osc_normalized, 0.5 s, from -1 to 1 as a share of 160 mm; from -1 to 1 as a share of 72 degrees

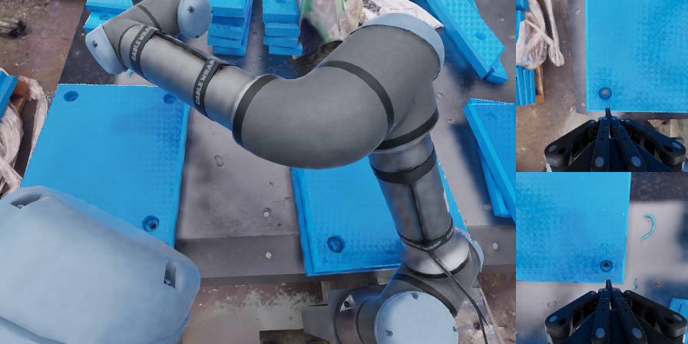R 648 149 101, -4 1 -100, 100 -5 -4, 0. L 268 488 112, -4 0 -100, -6 -100 0, 0. Camera 61 6 753, 41 -9 -91, -10 -99 5

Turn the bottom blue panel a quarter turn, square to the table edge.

[0.003, 0.003, -0.005, 0.000, 0.000, 0.000, 1.00, 0.001, -0.001, -0.003, 0.000, 0.000, 0.000, 0.99]
